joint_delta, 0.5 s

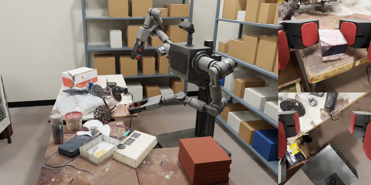R joints 71 29 158 106 120 -106 -92, 272 -503 396, 33 1 -94, -65 -72 -24, 106. L joints -67 -102 158 -97 72 41 -50, 483 -81 69, 79 -50 -35, -54 -84 -3, 5. Camera 1026 1679 889, -32 -88 -34, -94 34 0

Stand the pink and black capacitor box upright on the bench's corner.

R477618418593439645554500 L509492492498499491513582
